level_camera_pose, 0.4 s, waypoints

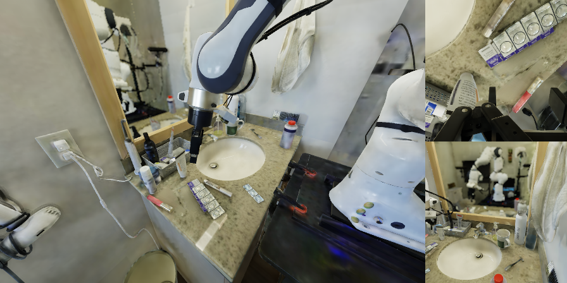R -64 285 389, -18 97 -16, 2 -16 -99, 63. Camera 440, 0 51 86, 100 0 0
R484571347482597484502484401063

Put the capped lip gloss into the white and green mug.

R471584329484599503460497408047
